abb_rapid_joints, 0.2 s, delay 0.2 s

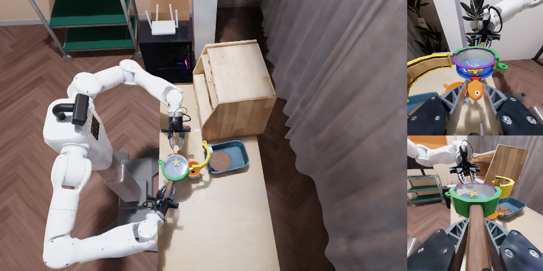R joints -131 -12 108 -105 56 -8 54, 352 -219 201, 31 88 -36, 94 -33 0, 24. L joints 41 -44 -32 -97 -37 19 -58, 393 -18 221, -6 -86 -50, -100 9 -2, 29. Camera 472 -586 1431, 5 46 -89, 100 -9 1
T_ROB_R: MoveAbsJ [-130.6,-12.3,107.9,-105.3,56.1,-8.1,53.7], vmax, fine, tool0;
T_ROB_R: g_MoveTo 23.9;
T_ROB_L: MoveAbsJ [40.7,-43.8,-32.1,-97.1,-37.5,19.3,-58.2], vmax, fine, tool0;
T_ROB_L: g_MoveTo 29.3;

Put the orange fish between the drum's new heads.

T_ROB_R: g_MoveTo 0.0;
T_ROB_L: MoveAbsJ [40.8,-47.5,-31.1,-95.8,-37.0,19.7,-56.7], vmax, fine, tool0;
T_ROB_L: g_MoveTo 0.0;
